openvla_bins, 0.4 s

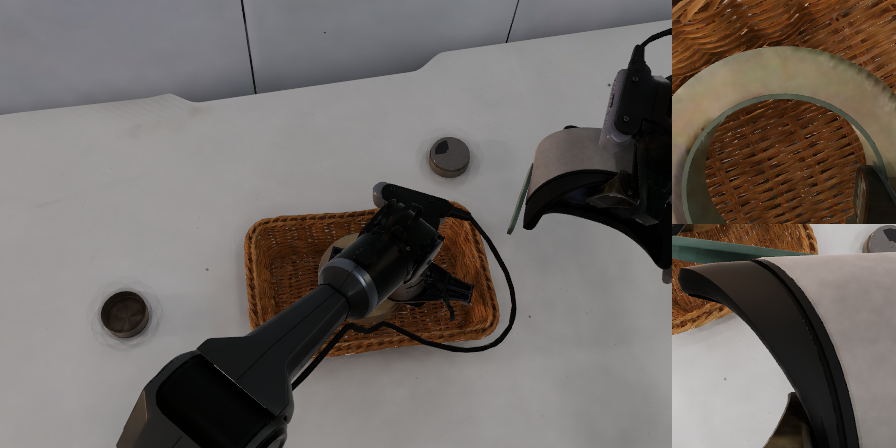R 293 -62 827, -42 22 88, 33 -87 37, 70. L 78 76 933, 7 28 96, 96 26 -15, 18. Camera 926, 0 -47 -89

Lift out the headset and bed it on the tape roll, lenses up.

128 128 128 128 128 128 75 128 131 133 128 128 128 0
